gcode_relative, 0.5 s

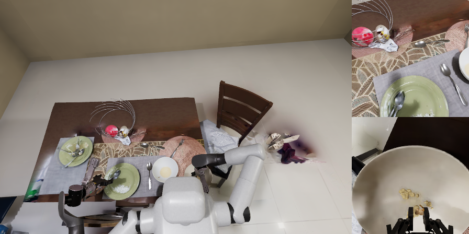R 287 -125 52, 0 -1 -100, -18 98 -1, 16. L 255 438 281, 53 -21 -82, -36 -93 1, 71. Camera -82 22 1373, 55 -2 -83, -8 -100 -3

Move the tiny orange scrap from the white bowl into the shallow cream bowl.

T1 G91 G1 X-1.4 Y-3.0 Z-20.0 A0.0 B0.1 C-0.3 S28.2
